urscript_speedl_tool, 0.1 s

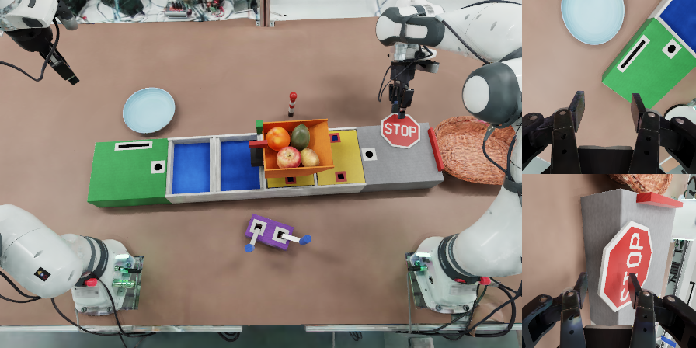R 451 941 560, 5 69 -73, 3 -73 -69, 49. L -507 645 513, 1 100 -1, 66 -1 -75, 50. Camera 1036, -2 94 34, 100 2 0

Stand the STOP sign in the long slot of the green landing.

speedl(in_tool([0.000, -0.001, 0.019, 0.00, 0.00, 0.00]), a=5) # right
rq_move(107) # right
speedl(in_tool([0.000, 0.000, 0.000, 0.00, 0.00, 0.00]), a=5) # left
rq_move(106) # left
